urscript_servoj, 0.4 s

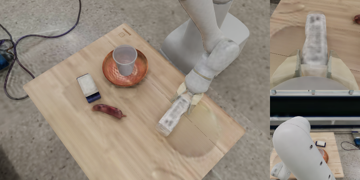R joints 48 37 45 127 -86 63 -34, 472 251 68, 64 13 -76, 19 -98 0, 71. Camera 841 381 888, -30 -34 -89, -75 66 0
servoj([0.8447, 0.6464, 0.7874, 2.2202, -1.5087, 1.1060, -0.5961])
rq_move(132)

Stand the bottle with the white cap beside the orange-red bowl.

servoj([0.6941, 0.3214, 0.6732, 2.1346, -0.8886, 0.8368, -1.1933])
rq_move(161)
